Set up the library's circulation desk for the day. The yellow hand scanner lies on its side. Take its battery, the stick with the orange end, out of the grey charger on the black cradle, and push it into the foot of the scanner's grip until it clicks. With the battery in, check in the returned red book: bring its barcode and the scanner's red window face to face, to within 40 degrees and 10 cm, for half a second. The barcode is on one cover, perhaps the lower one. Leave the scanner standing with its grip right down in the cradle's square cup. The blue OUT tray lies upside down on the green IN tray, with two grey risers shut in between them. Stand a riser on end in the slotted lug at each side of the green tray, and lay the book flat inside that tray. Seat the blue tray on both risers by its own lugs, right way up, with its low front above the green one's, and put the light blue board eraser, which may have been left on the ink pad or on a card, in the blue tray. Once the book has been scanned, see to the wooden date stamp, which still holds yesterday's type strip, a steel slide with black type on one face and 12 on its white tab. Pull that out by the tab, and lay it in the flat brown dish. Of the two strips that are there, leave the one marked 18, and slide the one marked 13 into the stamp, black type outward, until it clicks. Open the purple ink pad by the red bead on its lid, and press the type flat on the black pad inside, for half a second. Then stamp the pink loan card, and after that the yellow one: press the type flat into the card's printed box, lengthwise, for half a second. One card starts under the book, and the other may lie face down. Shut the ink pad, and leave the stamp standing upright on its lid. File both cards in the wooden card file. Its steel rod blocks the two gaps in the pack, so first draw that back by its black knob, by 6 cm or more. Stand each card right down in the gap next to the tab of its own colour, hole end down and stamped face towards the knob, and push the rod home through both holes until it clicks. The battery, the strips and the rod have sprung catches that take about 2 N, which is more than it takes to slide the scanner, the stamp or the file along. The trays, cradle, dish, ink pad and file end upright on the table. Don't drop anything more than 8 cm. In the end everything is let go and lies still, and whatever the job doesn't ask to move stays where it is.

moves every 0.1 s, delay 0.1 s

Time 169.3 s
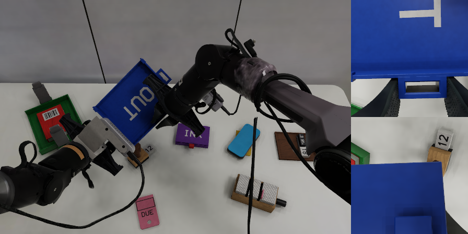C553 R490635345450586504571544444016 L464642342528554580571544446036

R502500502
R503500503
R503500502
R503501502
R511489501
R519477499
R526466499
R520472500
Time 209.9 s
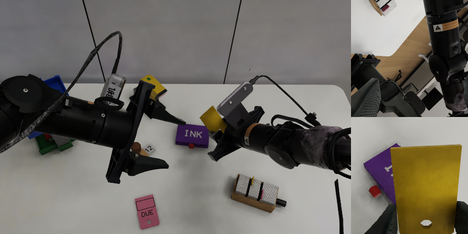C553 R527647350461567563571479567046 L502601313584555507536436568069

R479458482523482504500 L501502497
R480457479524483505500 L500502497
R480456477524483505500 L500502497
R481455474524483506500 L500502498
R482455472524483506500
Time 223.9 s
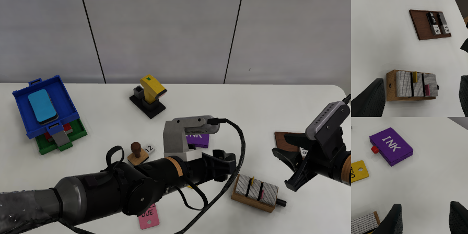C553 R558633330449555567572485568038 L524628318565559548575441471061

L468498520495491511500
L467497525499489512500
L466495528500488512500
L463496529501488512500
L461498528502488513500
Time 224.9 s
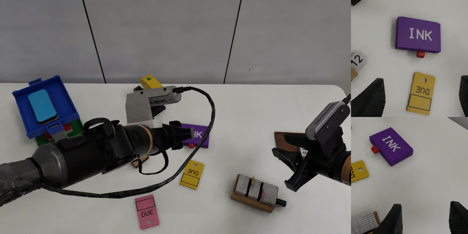C553 R558633330449555567572485568038 L497633334529578556595469495061

L465522511498495516482
L467523508497496516491
L475517505498497512500
L478517502497498510500
L480516500497499509500
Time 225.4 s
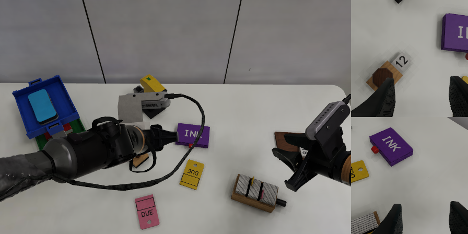C553 R558633330449555567572485568038 L487642338512583555599486500044

L481516499497499508500
L482514499497499508500
L484511500498499507500
L486509500498499507500
L486509500498499506500
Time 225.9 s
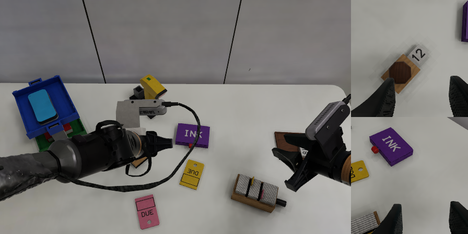C553 R558633330449555567572485568038 L483647337506585552600493500044

L487508500498499506500
L487508500498499506500
L487507500498499506500
L489505500499499505500
L490503500499499504500
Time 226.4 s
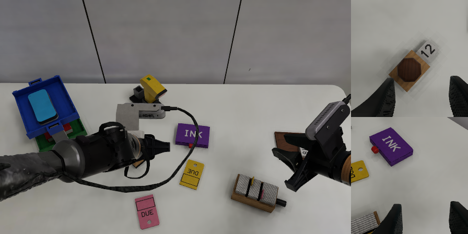C553 R558633330449555567572485568038 L481650336502587550600498500044

L492502501499499503500
L492501501
L493501501
L493501501
L495500501
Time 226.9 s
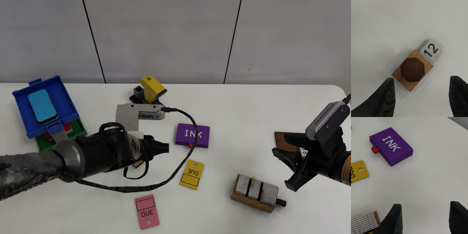C553 R558633330449555567572485568038 L480650336501587550600499500044

L496500501
hold
hold
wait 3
L501506504
L500511507
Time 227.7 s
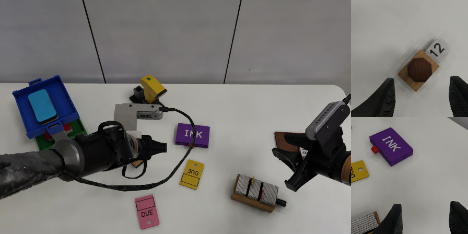C553 R558633330449555567572485568038 L479651337499587549600501500044

L500514508
L501509507
L503506507
L503505506
L503506507
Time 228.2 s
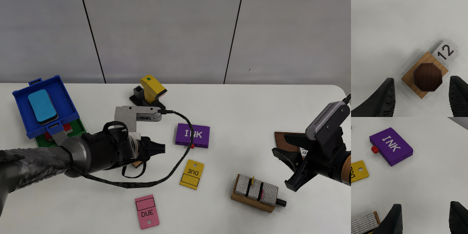C553 R558633330449555567572485568038 L477655338497588548600502502044

L503506507
L503506507
L504506506
L504503505
L504501504
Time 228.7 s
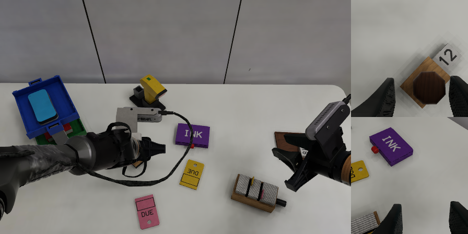C553 R558633330449555567572485568038 L477659340497588548600502502044

L503499503
L503499502
L503499502
L503499502501500499460
L502499501501500499460
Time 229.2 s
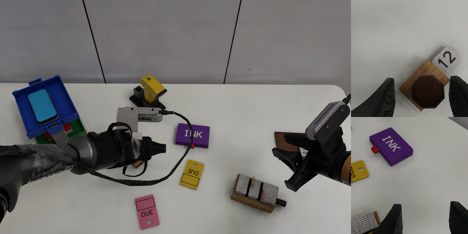C553 R558633330449555567572485568038 L478659341498587549600502501036

L501499501501500499471
L501499500500500500477
L500500499500500500477
L500500499500500500477
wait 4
R493512506500499502500 L502488501500501500490
R486524512500497503500 L504476502500502500490
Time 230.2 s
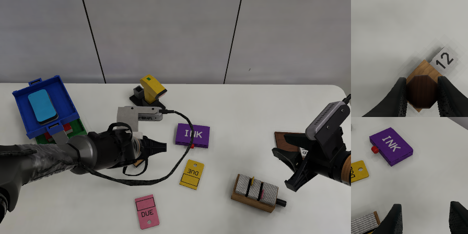C553 R558634331449555567572485568037 L478659341499587549600501501024

R485525512501497503500 L505472503501503501490
R486526511502498502500 L515471509502507502490
R488528510502499500500 L524473515502512503490
R490529509 L530475516502515503490
R493517506 L535480515501518503490
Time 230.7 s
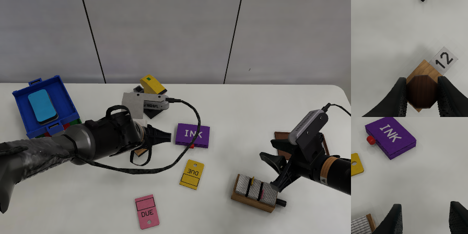C553 R555647335448556565572487568037 L482649345501586551600503493024

R494504504 L538484513500521504490
R495497502 L530489509500517504490
R494496501 L532490507499518504490
R494496500 L536490507499520504490
R495496500 L541490506499524505490
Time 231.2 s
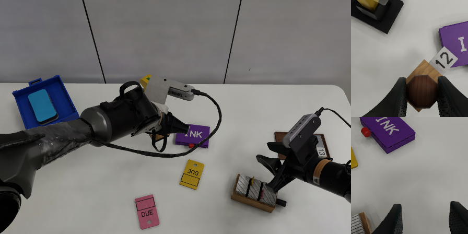C553 R554651336449556565572486568037 L494644351509586550595508470024

R496497500 L544491503499526504490
R497498500 L543492501500526504490
L543493499500526503490
L543493497500526502490
L543493496500526502490
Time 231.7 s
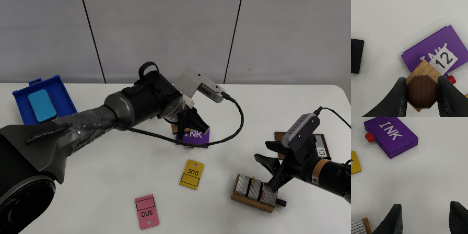C553 R553650336447554565571486569037 L509642353519588544579513440024

L542494494501527501490
L541494492501527500490
L540495490502527500490
L540495489502526499490
L539496486502526499490
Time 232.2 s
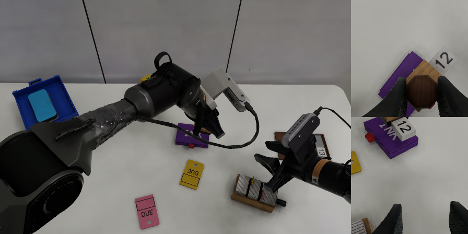C553 R553650336447554565571486569037 L522642352532588535552515416024

L538497485502526498490
L527497488502519498490
L525497488502517498490
L523497488502516498490
L523497488501516497490
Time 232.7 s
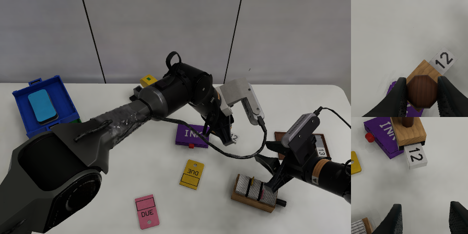C553 R553650336447554565571486569037 L532643349541587527527516405024

L518496489501512497490
L516496490501510497490
L515496491501509498490
L516496490501509498490
L515496490501509498490
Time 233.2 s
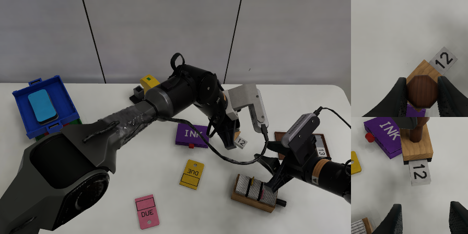C553 R553650336447554565571486569037 L537644347545587522513518402024

L515497490500509497490
L514496490500509497490
L513496491500508498490
L510495493500505498490
L508494494500503498490
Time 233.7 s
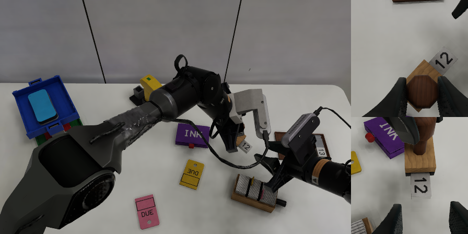C553 R553650336447554565571486569037 L540645346547586518504518402024

L507494494500502498490
L507494495500502498490
L507494495500502498490
L506494496
L504496497
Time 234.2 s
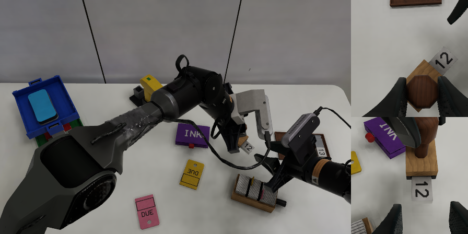C553 R553650336447554565571486569037 L541644345549586517503518402024

L501498499
hold
hold
hold
R496504505500501501500
R493507509
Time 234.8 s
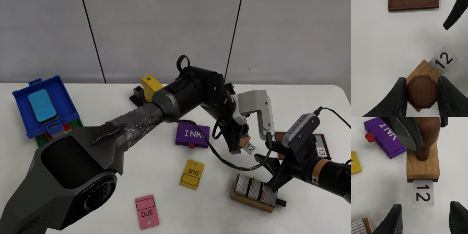C553 R553650336447554565571486569037 L542644344549585516502518402024

R491508512501500502500
R494503511
R494500512503500501500
R494499511
R494500512
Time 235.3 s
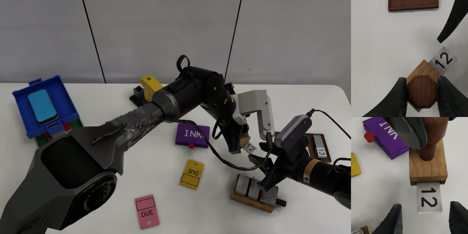C553 R550654338447554565572489568037 L542644344549585516502518402024

R495500512
R495501512
R495500511503499501500
R496499509
R497497507
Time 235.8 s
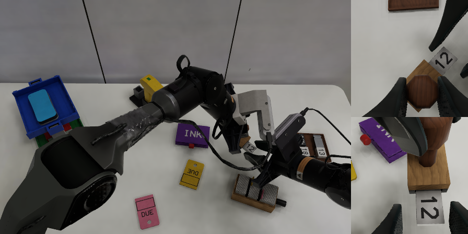C553 R548656340447554565573489568037 L542644344549585516502518402024

R498496506
R499496506
R499496506
R499496506502499500463
R499497504502500500463
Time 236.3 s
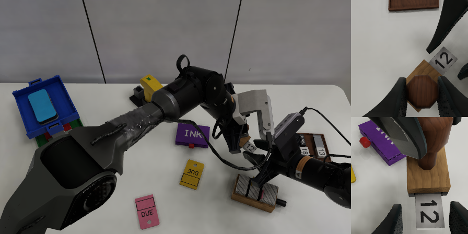C553 R548655341446553566572489568030 L542644344549585516502518402024

R499498502501500500478
R499499501501500500480
R500499500500500500480
R500499500500500500480
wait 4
R504501497
R508502494
R510502490
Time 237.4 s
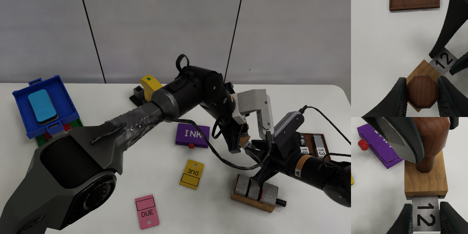C553 R548655342446552566572488568021 L541644344549585517502518402024

R512504487
R515505484
R517506482 L498501502
R517506481 L498501502
R516506483 L498500502
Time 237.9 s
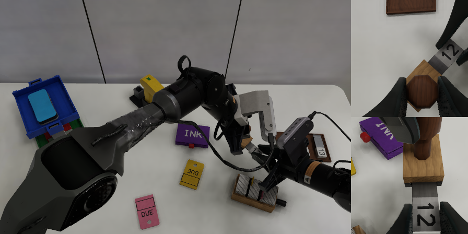C553 R552655338445551566572489568021 L542643343550585516501518402024

R514505485 L499500501
R509504489
R508503490
R507503490
R509504489
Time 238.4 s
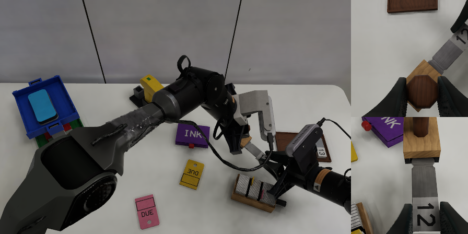C553 R556656334446552566572489568021 L542644344550585516501518402024

R508503489
R506502488
R503502490499499499490
R501502492
R500502493
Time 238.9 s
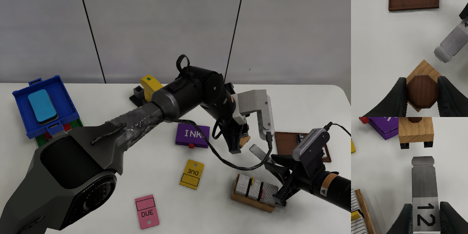C553 R559657332447552567573488567021 L542644344549585516502518402024

R500502493
R500502494
R501502494
R501501495
R500501497
hold
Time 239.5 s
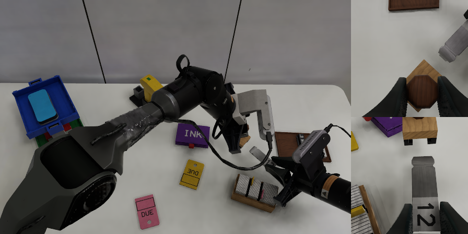C553 R559657331446552566573489568021 L542644344549585516502518402024

hold
hold
hold
R511502511499508499490
R521504522498515498490
R520505521498514498490
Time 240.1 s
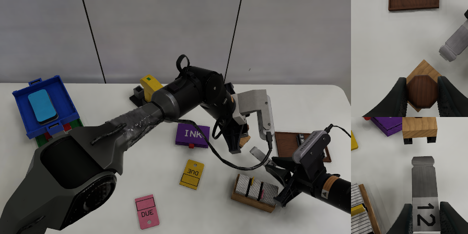C553 R560657332449553567574488566021 L541644344549585516502518402023

R524504526497517498490
R526504528497520499490
R521504522497516500490
R522504521497518501490
R521505520497518502490
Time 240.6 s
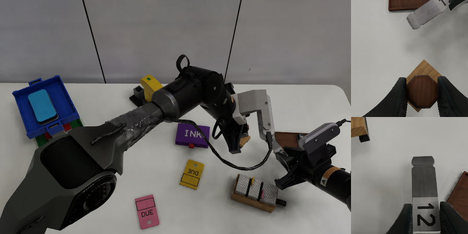C553 R569659340466556575587487548021 L542644344549585516502518402023

R518505517496517502490
R517505516496518502490
R515505514496517503490
R514504513497516503490
R511503510498512503490
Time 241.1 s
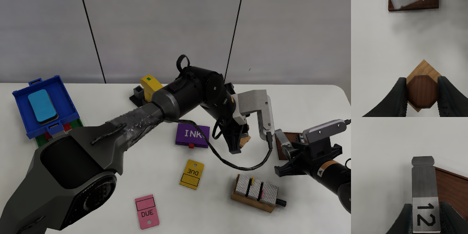C553 R575660345482559579595490529021 L542644344549585516502518402023

R508504509498513503490
R507505509497516504490
R507506508497516504490
R506507505496519505490
R503508501496522506490
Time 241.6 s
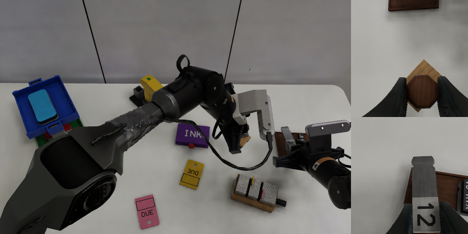C553 R578661348495561579599495510021 L542644344549585516502518402023

R501507501497516505490
R501505501498510503490
R501503503499504501490
R499502504
R499502504
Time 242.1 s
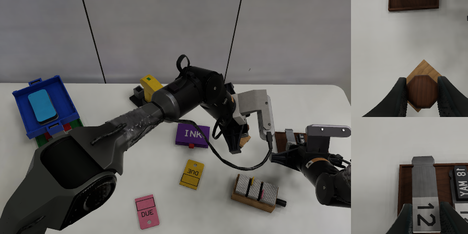C553 R579663347506563578600498494021 L542644344549585516502518402023

R499502503
R499502502
R499501501
hold
hold
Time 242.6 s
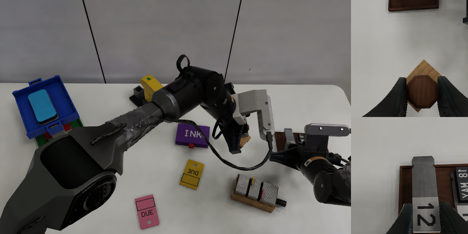C553 R579663348506563577600499493021 L542644344549585516502518402023

hold
R499507500
R498515501
R498515501
R499510503
R499503504503501501514
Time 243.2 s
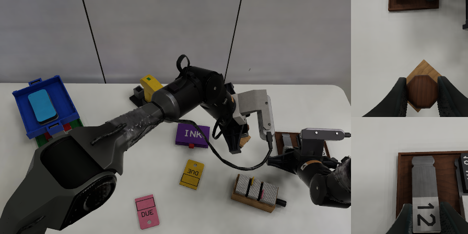C553 R579668347507565576600497494021 L542644344549585516502518402023

R499502502502501501513
R499501500501500501510
R500498501
R500497502
R500497501
